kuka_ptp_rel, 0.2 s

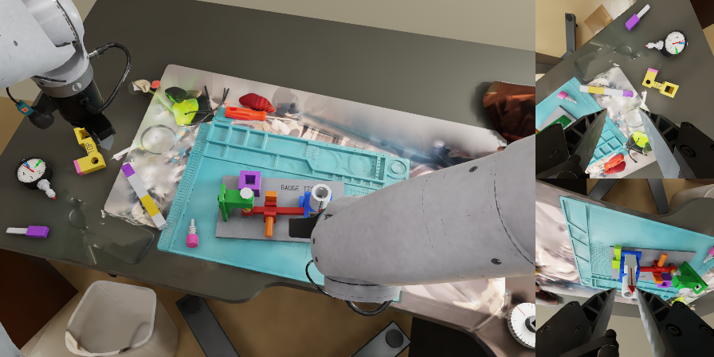R joints 50 -94 -56 -126 7 17 24, 363 -19 160, 49 7 -87, -16 99 -1, 26. L joints -41 -57 88 -75 89 -34 47, 455 393 169, -1 0 -100, 62 78 -1, 46. Camera 83 40 790, 47 7 -88, 16 -99 0

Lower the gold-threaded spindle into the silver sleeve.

R: PTP_REL {A1 1.64, A2 3.10, A3 -6.45, A4 -2.29, A5 -6.71, A6 -0.97, A7 -4.92}
R: GRIP(27.5)
L: GRIP(46.2)
